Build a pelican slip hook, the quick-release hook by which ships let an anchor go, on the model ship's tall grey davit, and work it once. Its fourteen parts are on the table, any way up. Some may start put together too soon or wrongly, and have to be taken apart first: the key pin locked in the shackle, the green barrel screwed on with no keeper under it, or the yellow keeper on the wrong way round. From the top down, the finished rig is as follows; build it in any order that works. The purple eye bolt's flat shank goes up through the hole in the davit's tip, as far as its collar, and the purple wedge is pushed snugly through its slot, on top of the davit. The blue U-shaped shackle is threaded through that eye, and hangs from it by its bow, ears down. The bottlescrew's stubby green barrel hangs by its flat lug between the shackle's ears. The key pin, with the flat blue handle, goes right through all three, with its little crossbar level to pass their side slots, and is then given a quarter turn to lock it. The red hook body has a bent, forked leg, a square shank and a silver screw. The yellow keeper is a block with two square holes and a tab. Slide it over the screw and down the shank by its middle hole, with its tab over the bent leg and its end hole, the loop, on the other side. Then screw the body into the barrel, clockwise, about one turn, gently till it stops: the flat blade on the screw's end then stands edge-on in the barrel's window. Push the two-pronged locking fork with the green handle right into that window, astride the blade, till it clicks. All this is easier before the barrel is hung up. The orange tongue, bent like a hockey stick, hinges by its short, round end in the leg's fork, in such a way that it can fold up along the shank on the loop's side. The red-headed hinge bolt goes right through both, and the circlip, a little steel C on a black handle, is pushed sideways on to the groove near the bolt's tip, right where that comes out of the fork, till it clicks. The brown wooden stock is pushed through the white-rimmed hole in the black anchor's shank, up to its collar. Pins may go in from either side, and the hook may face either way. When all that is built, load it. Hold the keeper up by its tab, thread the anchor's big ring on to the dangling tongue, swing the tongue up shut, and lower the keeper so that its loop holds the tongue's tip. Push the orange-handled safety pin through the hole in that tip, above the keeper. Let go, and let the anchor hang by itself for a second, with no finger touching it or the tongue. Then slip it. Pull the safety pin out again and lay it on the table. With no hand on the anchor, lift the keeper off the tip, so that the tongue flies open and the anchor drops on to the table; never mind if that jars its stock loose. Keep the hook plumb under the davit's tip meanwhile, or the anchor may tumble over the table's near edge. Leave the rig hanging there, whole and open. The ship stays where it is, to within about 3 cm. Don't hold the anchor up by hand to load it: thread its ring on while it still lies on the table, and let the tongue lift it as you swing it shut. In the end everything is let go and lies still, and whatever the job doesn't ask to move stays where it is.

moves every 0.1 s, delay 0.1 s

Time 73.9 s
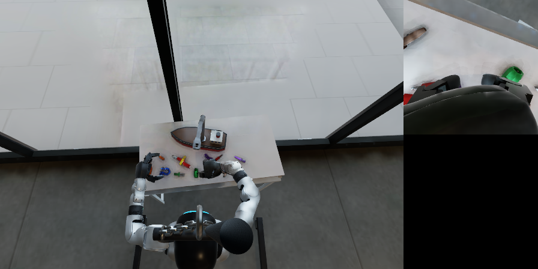C565 R507765326492597523410503456029e547713287 L447742325591529531481462591094e429728251

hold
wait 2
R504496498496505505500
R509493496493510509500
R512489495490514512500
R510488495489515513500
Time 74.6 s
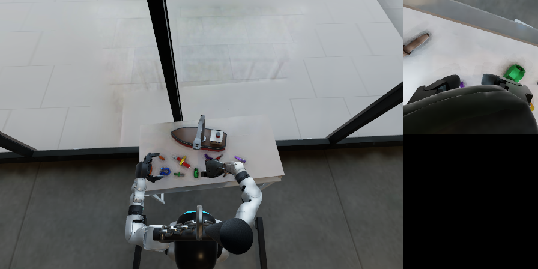C565 R510764325488598518406494465029e550713285 L447742325591529531481462591094e429728251

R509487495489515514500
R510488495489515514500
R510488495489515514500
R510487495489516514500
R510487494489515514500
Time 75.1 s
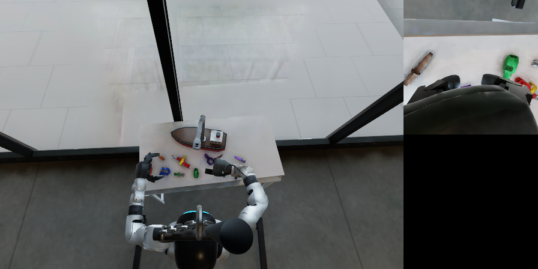C565 R514760323474596507404475488029e555714281 L447742325591529531481462591094e429728251

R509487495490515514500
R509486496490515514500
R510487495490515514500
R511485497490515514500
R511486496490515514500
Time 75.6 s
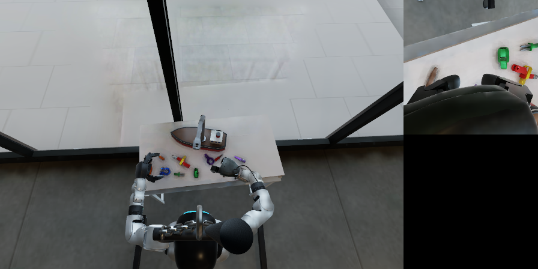C565 R519755321457590501411457516029e560715274 L447742325591529531481462591094e429728251

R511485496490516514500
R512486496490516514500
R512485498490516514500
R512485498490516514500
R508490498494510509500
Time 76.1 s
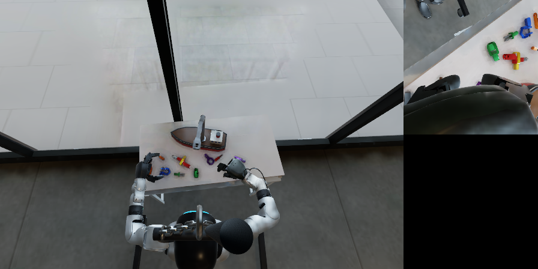C565 R525750319438579499430446546029e565715267 L447742325591529531481462591094e429728251

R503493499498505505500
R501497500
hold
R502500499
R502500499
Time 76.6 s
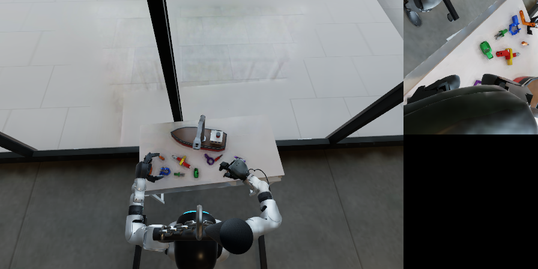C565 R526748319435576501434443550029e566714265 L447742325591529531481462591094e429728251

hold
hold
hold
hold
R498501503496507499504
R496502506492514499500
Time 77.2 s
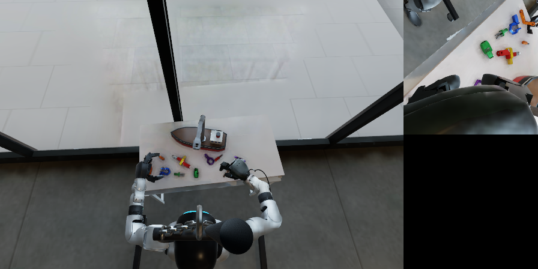C565 R526748319435576501435444551029e566714264 L447742325591529531481462591094e429728251

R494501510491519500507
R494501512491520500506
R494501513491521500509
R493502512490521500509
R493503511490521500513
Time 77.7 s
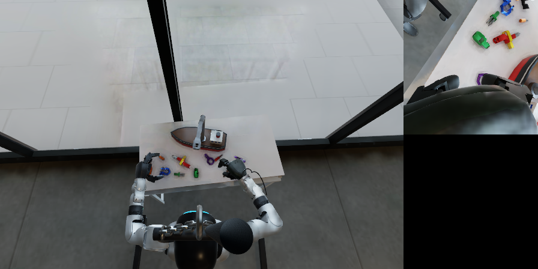C565 R523750323437577508454455576032e566717261 L447742325591529531481462591094e429728251

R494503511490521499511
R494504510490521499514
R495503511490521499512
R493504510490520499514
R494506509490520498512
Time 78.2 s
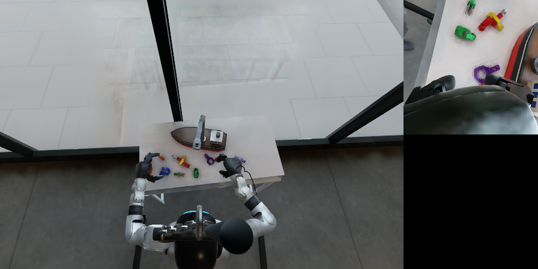C565 R520751328440579514481469593042e561722264 L447742325591529531481462591094e429728251

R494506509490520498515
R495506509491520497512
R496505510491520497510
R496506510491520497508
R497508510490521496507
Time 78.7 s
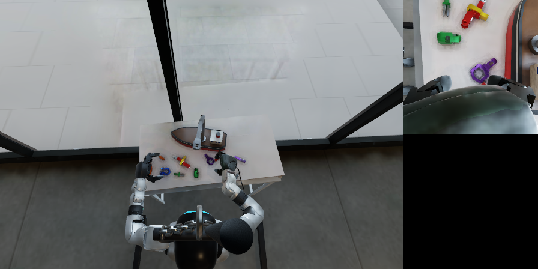C565 R517753331444581518506483598051e552726271 L447742325591529531481462591094e429728251

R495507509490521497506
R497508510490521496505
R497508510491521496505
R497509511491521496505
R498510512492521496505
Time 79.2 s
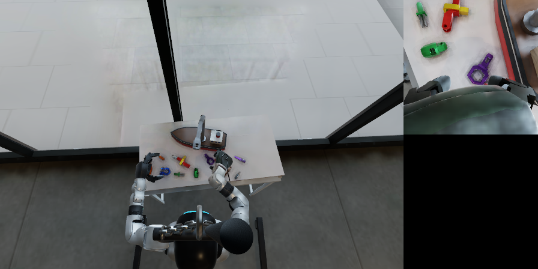C565 R513757336451585519538501592053e537727281 L447742325591529531481462591094e429728251

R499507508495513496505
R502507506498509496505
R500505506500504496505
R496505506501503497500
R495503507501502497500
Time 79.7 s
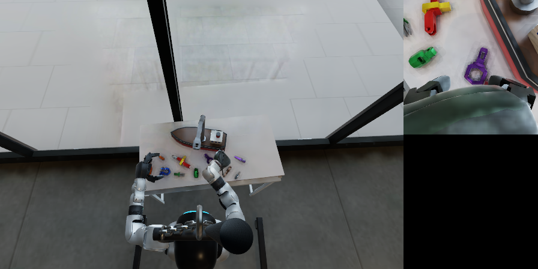C565 R513762337456588519553509584053e527726283 L447742325591529531481462591094e429728251

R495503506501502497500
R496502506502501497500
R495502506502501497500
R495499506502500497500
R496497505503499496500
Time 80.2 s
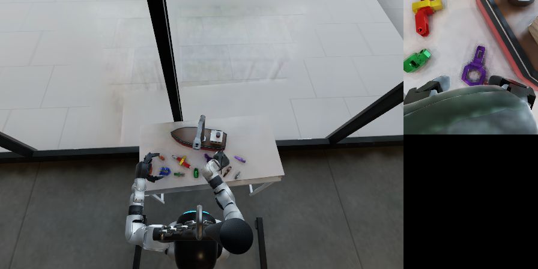C565 R512766338456588519557511581053e524725284 L447742325591529531481462591094e429728251

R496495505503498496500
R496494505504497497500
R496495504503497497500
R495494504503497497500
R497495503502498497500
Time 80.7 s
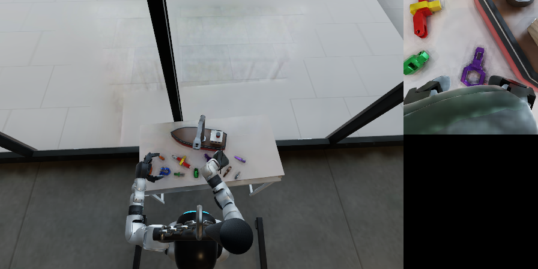C565 R512765339457588520558510581053e523725284 L447742325591529531481462591094e429728251

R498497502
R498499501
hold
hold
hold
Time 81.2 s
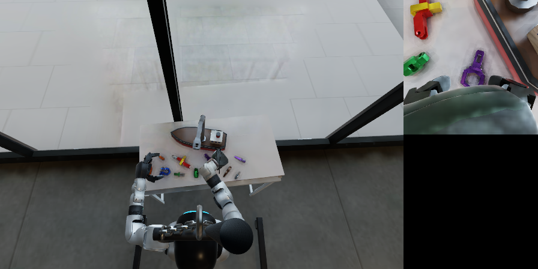C565 R512765339459589520557508582053e522724284 L447742325591529531481462591094e429728251

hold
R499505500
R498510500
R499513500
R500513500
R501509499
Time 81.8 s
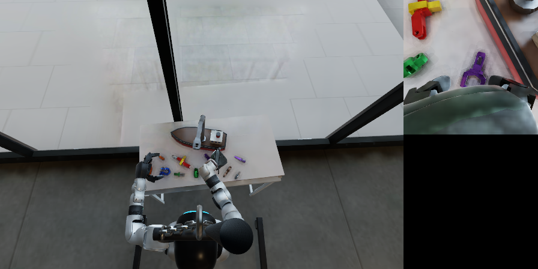C565 R511768340459589521556507583053e521724284 L447742325591529531481462591094e429728251

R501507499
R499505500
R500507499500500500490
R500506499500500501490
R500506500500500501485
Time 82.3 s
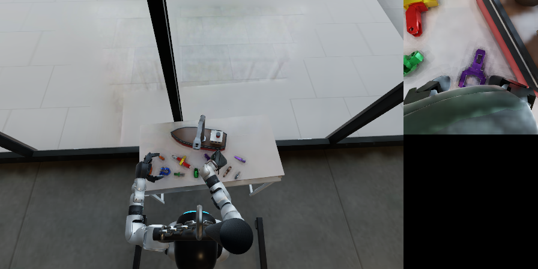C565 R510770340459589521556506583051e520724284 L447742325591529531481462591094e429728251

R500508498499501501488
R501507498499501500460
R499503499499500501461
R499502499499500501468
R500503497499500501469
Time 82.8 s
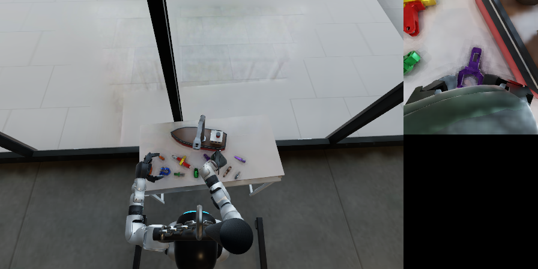C565 R511771340460589522556505583035e519724284 L447742325591529531481462591094e429728251

R500504497498500501470
R500503497498500501470
R500504497
R500503497
R500503497
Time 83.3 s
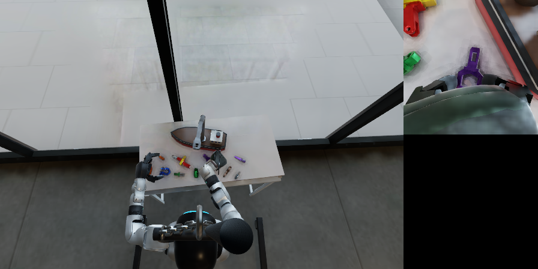C565 R511771340459589522556505583035e520724284 L447742325591529531481462591094e429728251

R500503497
R501488497
R501473497499498500490
R501472495500490500471
R500478494502482499484
R500488491502478499500
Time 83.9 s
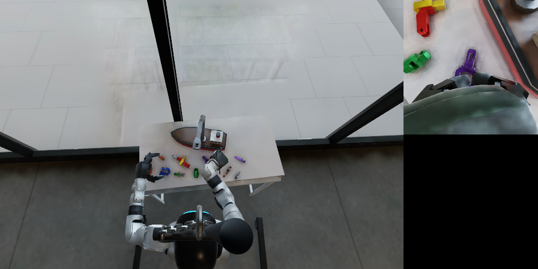C565 R512765339457589517551508586002e524725284 L447742325591529531481462591094e429728251

R498491490502476500500
R500500500500500500500
R500500500500500500500
R502502499
R511495503503499498500
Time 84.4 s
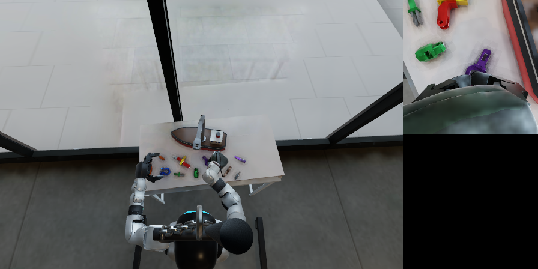C565 R514764336457590509537509592000e531726283 L447742325591529531481462591094e429728251

R499496502
R501497503
R502497503
R502497503
R502497503
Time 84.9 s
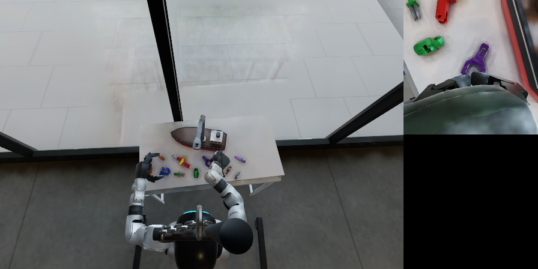C565 R513764335456589509536509593000e533726282 L447742325591529531481462591094e429728251

R502498503
R501498502
hold
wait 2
R494497504504505503514
R488494508509510506512
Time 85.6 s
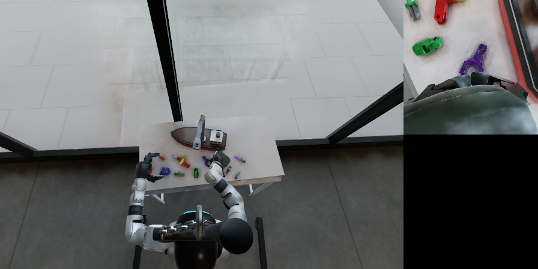C565 R513763336456589512537506593000e531727282 L447742325591529531481462591094e429728251

R485494509510515508522
R488495509510517508519
R488497509507518507518
R490499508505518505513
R495501505502513503510
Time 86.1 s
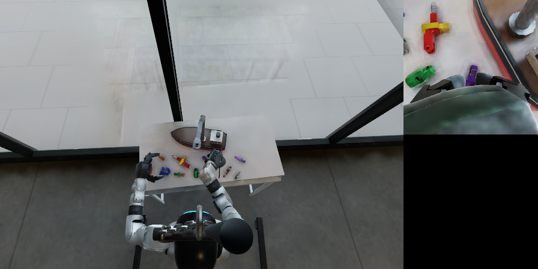C565 R506761340451581533557500582016e521728280 L447742325591529531481462591094e429728251

R496504503501509501508
R495505503501505500506
R491507502500504501505
R493507503501503501505
R491507503501503501505
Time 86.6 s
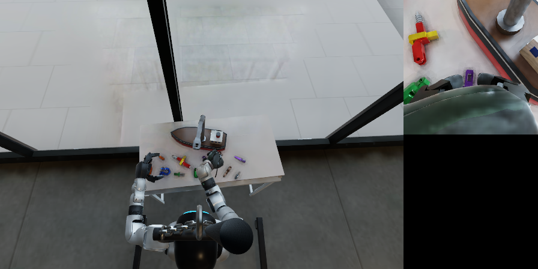C565 R505762342456580541568500573020e514726281 L447742325591529531481462591094e429728251

R491506502500502501505
R491503501
R493501500
R493500500
R493499500
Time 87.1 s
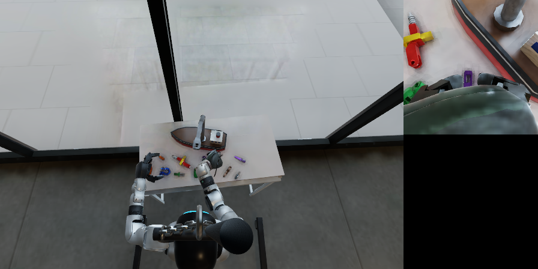C565 R505765343457580543571501570020e512724282 L447742325591529531481462591094e429728251

R492498500
R494498500
R496498500
R498499500
hold
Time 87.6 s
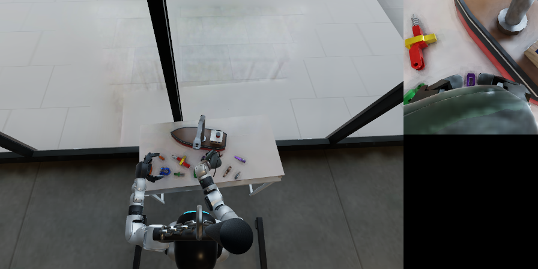C565 R503764343456579543570501571020e512724282 L447742325591529531481462591094e429728251

hold
hold
R500506500
R499511500500501501500
R499511499
R499509500
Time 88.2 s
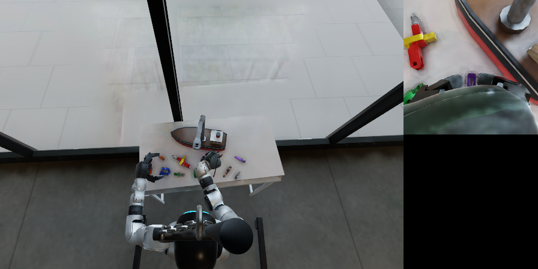C565 R503767343456579543570501571020e512723282 L447742325591529531481462591094e429728251

R500508501499501500500
R499509501
R500508500
R500508500
R500506500
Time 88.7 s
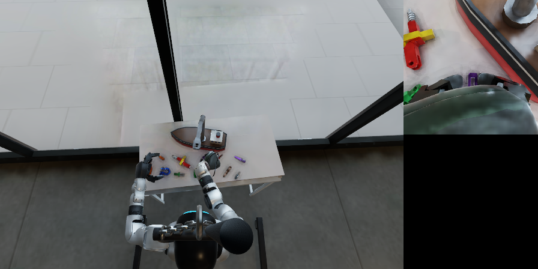C565 R502770343456579542571502571020e511722283 L447742325591529531481462591094e429728251

R501505501500501500496
R502504500
R501503500500500500491
R501503500500500500492
R501503500500500500483
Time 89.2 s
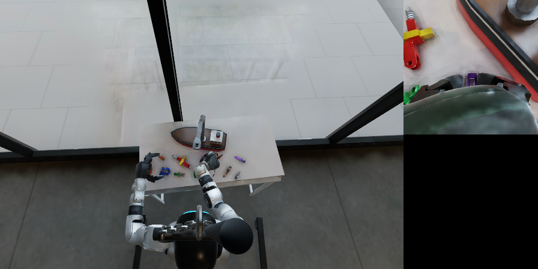C565 R502771343456579542571502571018e511721284 L447742325591529531481462591094e429728251

R502502500500501500486
R502500501500501500491
R502500500500501500491
R501500500500500500492
R502500501
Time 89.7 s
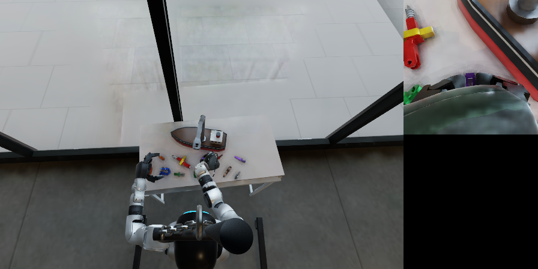C565 R502771343456579542571502571013e511721284 L447742325591529531481462591094e429728251

hold
hold
hold
hold
R501485500
R501470500500500501492
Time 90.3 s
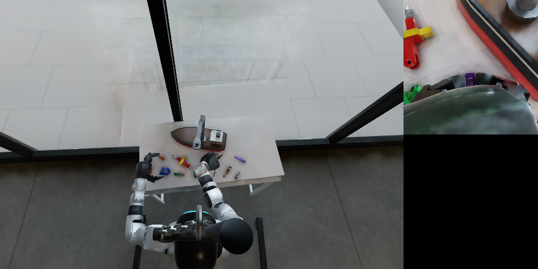C565 R502771343455579542571502571013e511722284 L447742325591529531481462591094e429728251

R502471501
R504470499504499508492
R508469496507498514492
R509461497511496518492
R508459499512495519492
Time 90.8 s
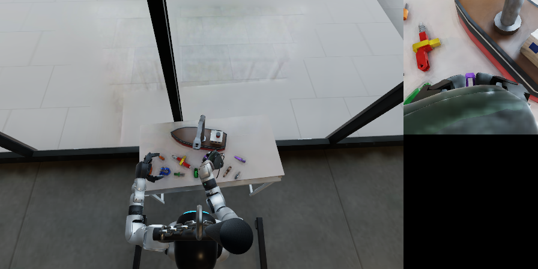C565 R506758342445570546569508572013e517728279 L447742325591529531481462591094e429728251

R509465497511495520492
R507468495511494521492
R506469496512493520492 L501500499
R508470496512493520492
R509471496513493520492
